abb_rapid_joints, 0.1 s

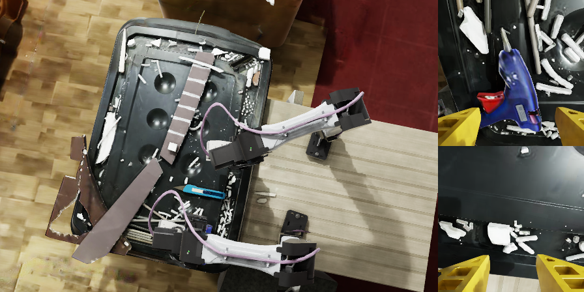R joints 38 93 70 -60 3 20, 252 -10 60, 12 3 -99, 29 -96 0, 40. L joints 12 94 74 -65 0 6, 303 259 74, 9 1 -100, 12 -99 0, 66. Camera 264 114 1259, 4 -11 -99, -95 -32 0
T_ROB_R: MoveAbsJ [37.5,93.3,70.3,-60.3,2.5,20.1], vmax, fine, tool0;
T_ROB_R: g_MoveTo 40.0;
T_ROB_L: MoveAbsJ [12.5,93.7,74.4,-65.4,0.5,5.7], vmax, fine, tool0;
T_ROB_L: g_MoveTo 65.8;

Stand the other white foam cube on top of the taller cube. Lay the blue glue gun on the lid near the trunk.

T_ROB_R: MoveAbsJ [39.2,93.1,70.1,-59.2,3.8,23.2], vmax, fine, tool0;
T_ROB_R: g_MoveTo 40.6;
T_ROB_L: MoveAbsJ [12.3,91.7,74.4,-65.9,0.8,6.0], vmax, fine, tool0;
T_ROB_L: g_MoveTo 66.3;
